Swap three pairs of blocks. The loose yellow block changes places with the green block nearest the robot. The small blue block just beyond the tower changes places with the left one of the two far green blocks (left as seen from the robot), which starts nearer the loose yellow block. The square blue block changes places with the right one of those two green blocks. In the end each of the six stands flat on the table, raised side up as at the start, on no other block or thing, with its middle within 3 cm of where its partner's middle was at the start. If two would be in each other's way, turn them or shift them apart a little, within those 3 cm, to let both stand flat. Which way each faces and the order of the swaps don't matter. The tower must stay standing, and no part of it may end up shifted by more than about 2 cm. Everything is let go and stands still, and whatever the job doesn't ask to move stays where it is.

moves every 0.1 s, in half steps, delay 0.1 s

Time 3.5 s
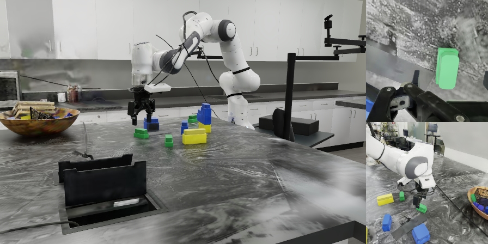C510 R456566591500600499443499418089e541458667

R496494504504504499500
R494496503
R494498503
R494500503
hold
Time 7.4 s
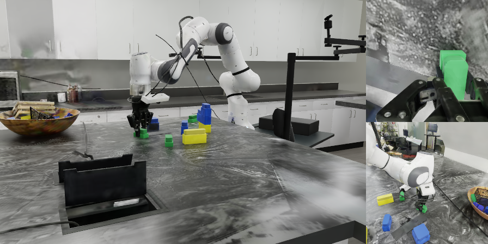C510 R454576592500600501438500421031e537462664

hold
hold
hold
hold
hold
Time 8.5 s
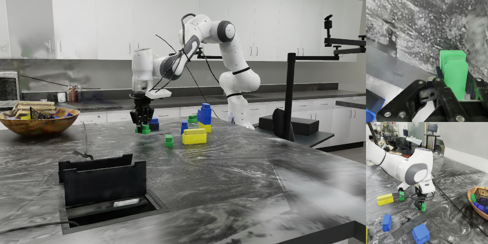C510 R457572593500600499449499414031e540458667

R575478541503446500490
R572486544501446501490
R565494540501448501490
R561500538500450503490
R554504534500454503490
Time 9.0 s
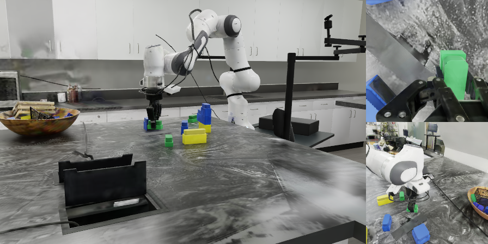C510 R471568599502600500478500402031e548451673

R549506533501456504490
R542508528501460504490
R538508524501464504490
R524504518500474503490
R517508514499478504490
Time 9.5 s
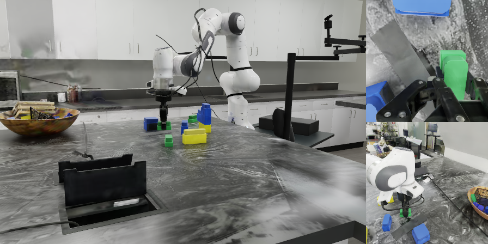C510 R480571604502600500502500400031e553448677

R511510511499482504490
R508512509500486503490
R504512504500490503490
R500512500500492503490
R496512499500494503490
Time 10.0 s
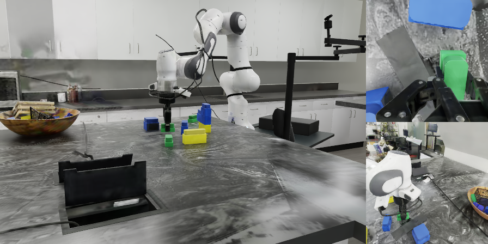C510 R483573606502600500511500401031e555447679

R494514497500494503490
R493514496500496503490
R492512494
R492510494
R489508494
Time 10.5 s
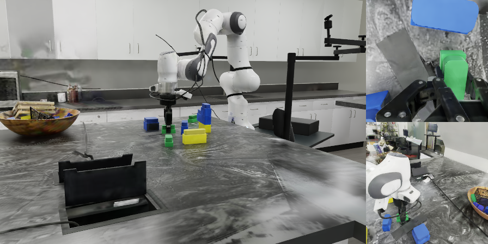C510 R484575606502600500511500401031e555447679

R489506494
R489506491
R489506491
R490506493500496503540
R490506496503496503540
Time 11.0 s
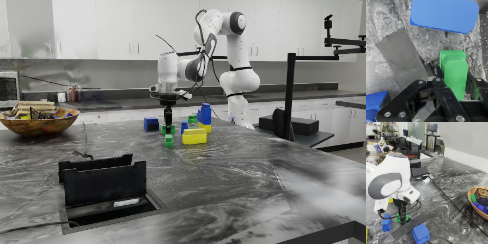C510 R484575606501600499512499401031e555447679

R492504497503498503540
R492502497501498501540
R494500497500500500539
R497498497500502500529
R499498499500500500520
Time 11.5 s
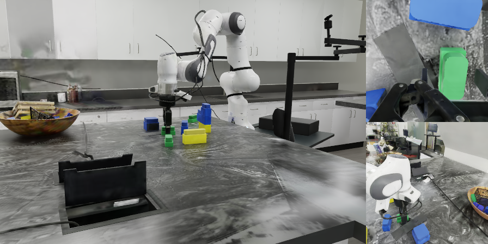C510 R483576606500600500514500401074e554448678

R500498500500500500510
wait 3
R499480504
R497460506
R484436518500496500500
R477418531501492499500
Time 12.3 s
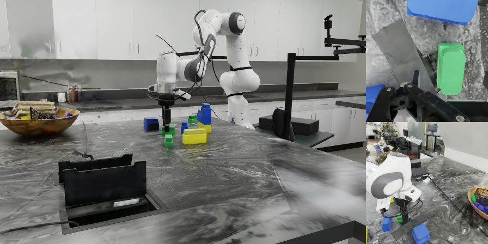C510 R481574605500600499514499401089e554448678

R470414549501490499500
R466420562501488499500
R467440569500488497500
R467458572500490497500
R473474569500490497500
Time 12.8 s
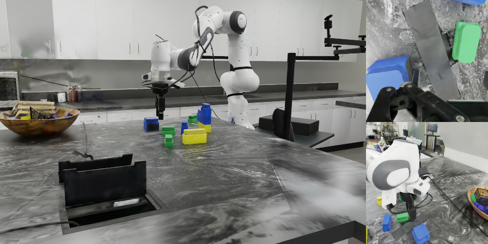C510 R473562613498600500519500402089e557446683

R479484564500492494500
R484488558500492494500
R486490554499492496500
R489490548499494496500
R491490542499494496500
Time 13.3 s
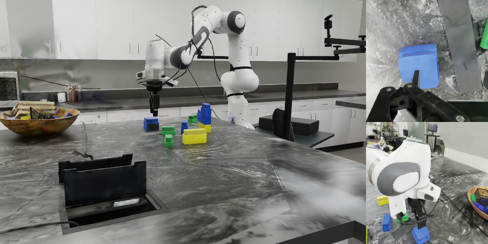C510 R466561624498600501524501403089e556445685

R500490531499496496500
R504492527499496496500
R506492523
R506492523
R507492521
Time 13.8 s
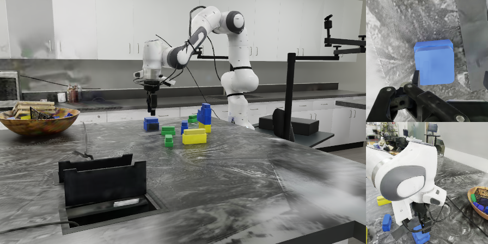C510 R462561629498600501525502403089e556445686

R507492521497498497500
R507492521
R506494523497496497500
R507494518496496496500
R511494514
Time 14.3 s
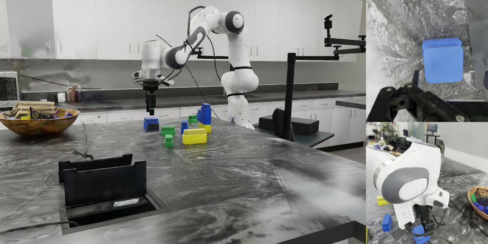C510 R460561632498600502527502404089e555445687

R514494509
R516494504
R517494503
R517494503
R516494504
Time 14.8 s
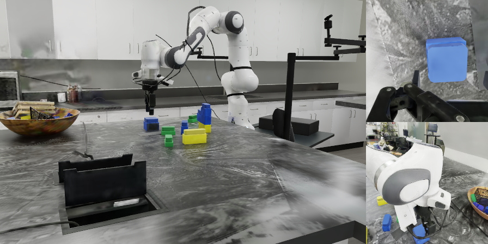C510 R460561633499600501528501404089e555445687

R514492503
R511494500
R507496499
R506498497
hold
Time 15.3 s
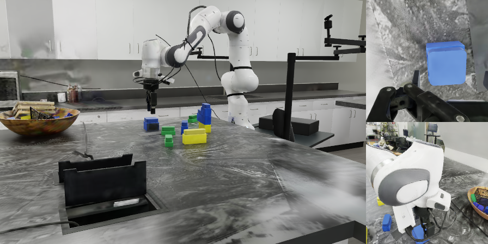C510 R462560634500600499528499404089e557445688

hold
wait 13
R496516501501496501500
R493532504501492501500
R493544504501490501500
R492552503501488501500
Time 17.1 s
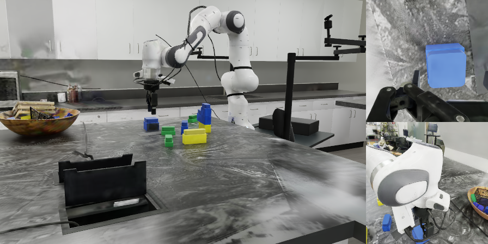C510 R463562634501600500529500404089e556445688

R492542503500490503500
R489538503500490503500
R489532503499490504500
R492528503499490504500
R492526503499492504500
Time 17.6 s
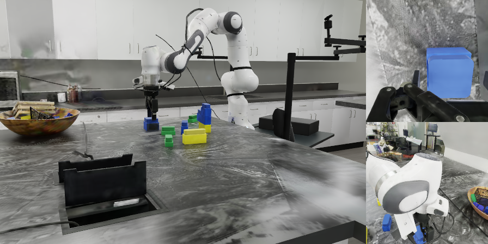C510 R463568634502600501533500406089e553446686

R492526503499494504500
R492524503
R492524503
R492524503
R492518503
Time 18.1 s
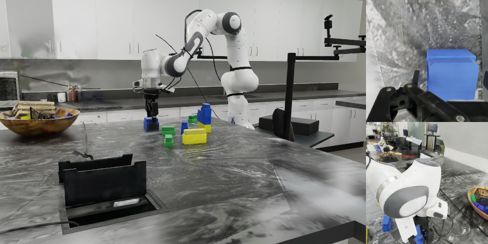C510 R463572634502600500534500406089e552447685

R492514503
R492510503
R493506504
R494506503499498504460
R494506503499498504460
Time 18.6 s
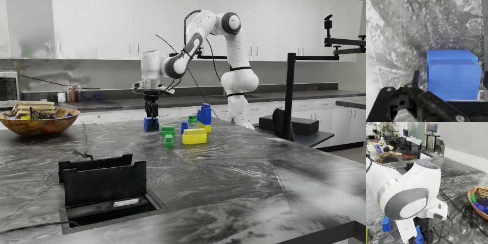C510 R462573634502600500534500406088e551447685

R494506503500498503460
R497504503500498503460
R497502503500498500460
R497502503500498500460
R499502504500500500460
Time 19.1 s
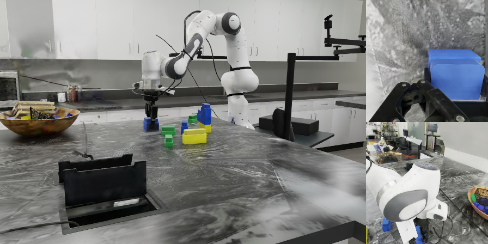C510 R462574634500600500535500406064e551447685

R499502504500500500460
R500502503
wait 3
R499486493
R499470484
R494458460
R492446435
R492446412
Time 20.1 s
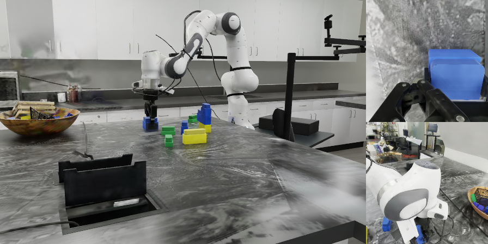C510 R461572632499600499536499407064e551447684

R490454400
R490470394503504497490
R488482394504506496490
R485492400504506496490
R483496404506506497490
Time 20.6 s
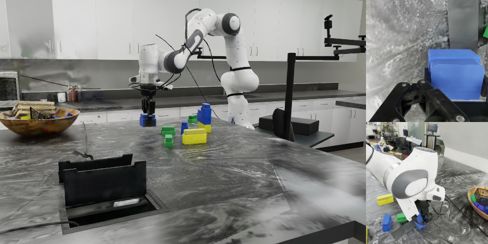C510 R459566617499600498538498408064e549449680

R482498411506506497490
R485498417506506497490
R486498424506506497490
R487498428507506499490
R490498434507506499490
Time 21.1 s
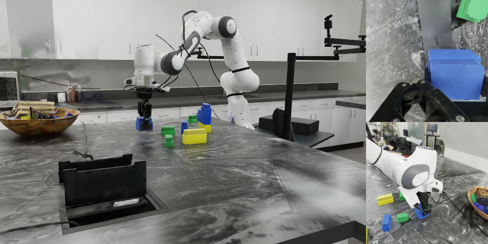C510 R456568602500600498538498408064e542454673

R492500438507506499490
R494496452504506499490
R494500460504506499490
R497502466504506499490
R499500470506506500490
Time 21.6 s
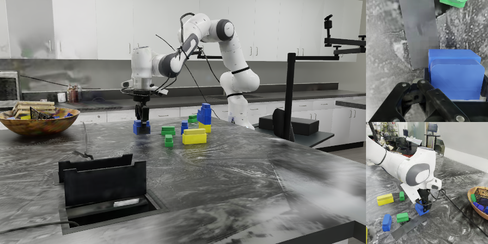C510 R455570596500600498538498407064e539458669

R501502473506506500490
R504504476506506500490
R504504479504506499490
R501504482504506499490
R501504482504506501490
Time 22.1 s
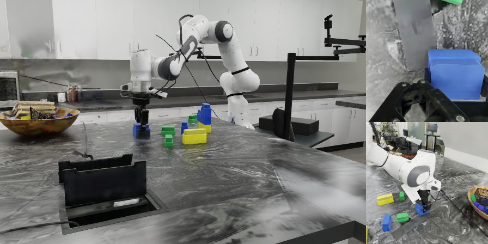C510 R455573594500600499538498407064e538460668

R501500482504506501490
R503500483504506501490
R503500483503506500490
R503500483503506500490
R503500483503506500490
R503500483503506500490
R503502483503504500525
R503502489503502500526
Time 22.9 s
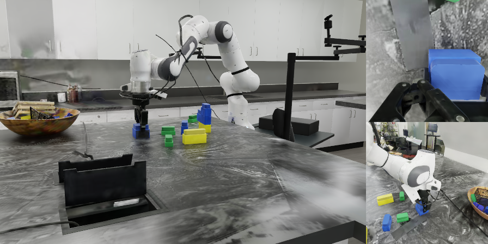C510 R455574593500600499536499407063e537460667

R503502494503502500526
R501498501501500499518
R499492504501500499509
R497488506
R497488506
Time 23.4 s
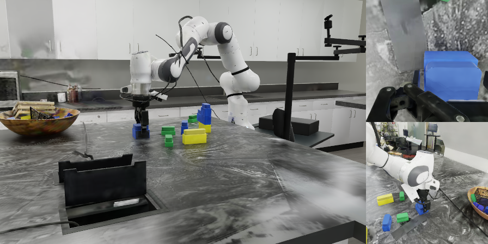C510 R455575591500600500535500406089e536462666

R499492507
R500496508
R501498507
R503498506
R504498504
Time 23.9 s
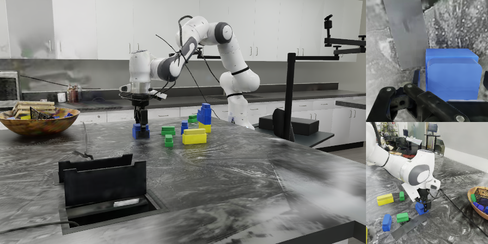C510 R455574591500600500535500406089e536461666

R504498504
R504498504
R504498504
R504498504
R504498501
R504498501
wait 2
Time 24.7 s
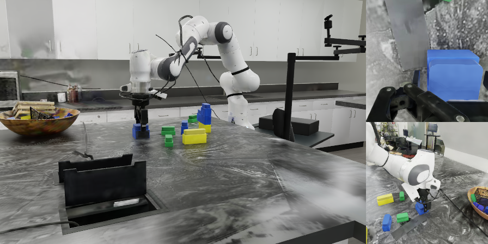C510 R455574592500600500535500406089e537461666

hold
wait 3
R507486501499502501500
R517472506499504501500
R540468517499510501500
R562468528500516500500
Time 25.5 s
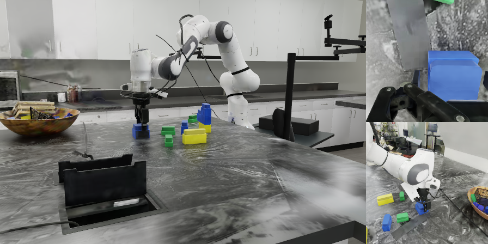C510 R456572593500600500535500406089e538460667

R578474533500520500500
R582478531500522500500
R579484529499522501500
R572486524497522503500
R564490521494522503500
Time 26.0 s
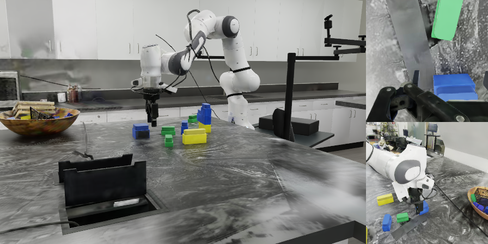C510 R467568599501600502528502404089e546453673

R558490519494522503500
R554492514494520503500
R548492509496518501500
R535494502496516501500
R530494499494514503500
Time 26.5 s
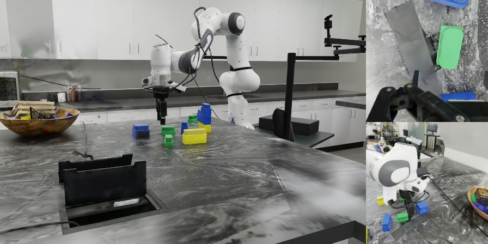C510 R477567605501600503521502402089e554448678

R524494496494514503500
R523496494493514501500
R520496492494512500500
R518496490494512500500
R520496489496512501500
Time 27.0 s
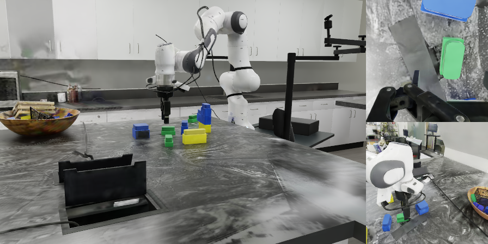C510 R481566607501600502518502402089e557446680

R521494490494512503500
R518494487494512503500
R513494487494510503500
R506496486496510501500
R503498483496510501500
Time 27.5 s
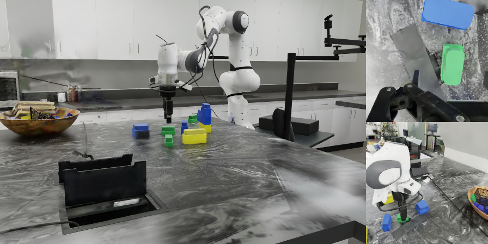C510 R483566608501600502516502401089e559445682

R500498483494508500500
R500498483494508500500
R501500484496506501500
R501500490
R500500494
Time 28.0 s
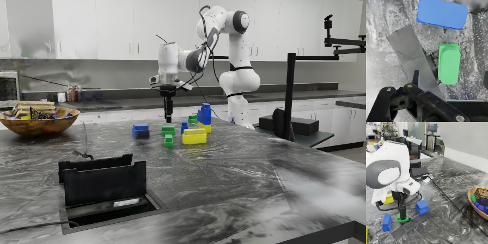C510 R484565606500600501514501401089e559445682

hold
hold
hold
hold
hold
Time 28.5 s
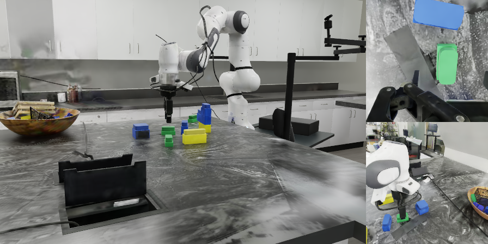C510 R484565606500600500512500401089e559445682

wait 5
R500514500
R500526500
R500536500500502500500
R499542499
R497534497
